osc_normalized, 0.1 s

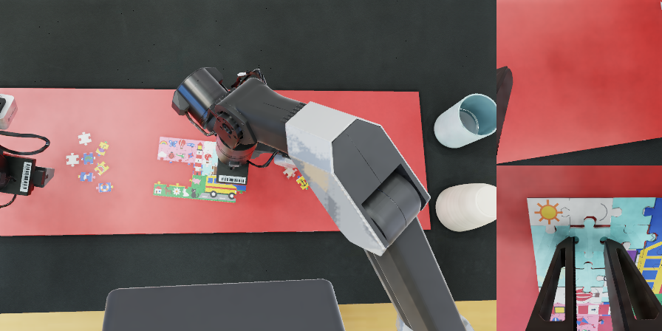R 324 -53 21, 0 0 -100, -99 12 0, 19. L 308 272 82, 27 -6 -96, -21 -98 1, 95. Camera 150 -3 852, 19 -9 -98, -4 -100 8

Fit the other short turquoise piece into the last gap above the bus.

[0.000, 0.000, 0.000, 0.000, 0.000, 0.000, 0.29, 0.000, 0.000, 0.000, 0.000, 0.000, 0.000, -1.00]
